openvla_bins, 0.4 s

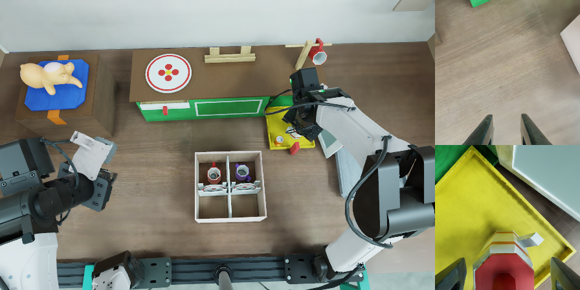R 255 -57 787, 21 11 97, 73 64 -23, 58. L -240 67 573, 18 -13 98, 93 34 -13, 19. Camera 791, 0 -35 -94

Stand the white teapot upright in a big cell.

128 128 128 128 129 128 124 128 128 128 128 128 128 55
